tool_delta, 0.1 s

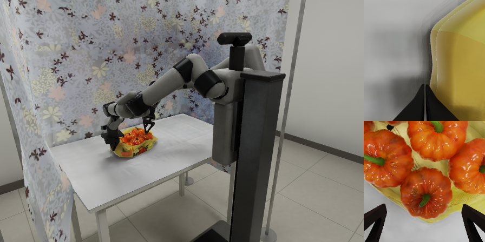R -209 515 1290, -24 97 -5, -21 0 98, 89. L -368 576 1145, -11 99 13, 78 0 63, 1. Camera 616, 0 34 94, 100 0 0

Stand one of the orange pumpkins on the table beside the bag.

R499501507500500500500 L499502501499500500499
